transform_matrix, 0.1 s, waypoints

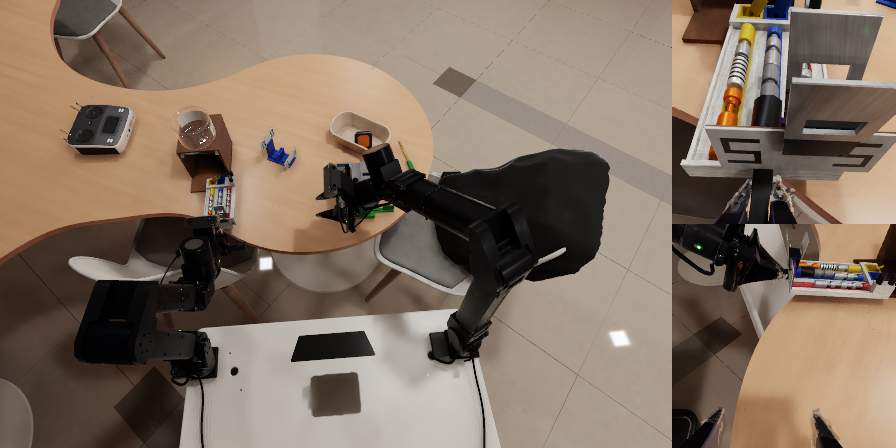R 317 4 159, 4 89 -46, 100 -5 -1, 44. L 323 288 43, 87 3 -50, 3 -100 0, 10. Camera -139 -7 927, 47 -2 -88, -7 -100 -1
right matrix: 0.037 0.999 0.039 0.317 0.458 -0.051 0.888 0.004 0.888 -0.015 -0.459 0.159; gripper: 0.044
left matrix: 0.499 0.028 0.866 0.323 0.012 -1.000 0.026 0.288 0.867 -0.002 -0.499 0.043; gripper: 0.010

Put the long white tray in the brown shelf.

right matrix: 0.036 0.998 0.043 0.317 0.453 -0.055 0.890 0.004 0.891 -0.012 -0.454 0.158
left matrix: 0.481 0.008 0.877 0.327 0.004 -1.000 0.007 0.307 0.877 0.001 -0.481 0.053; gripper: 0.000
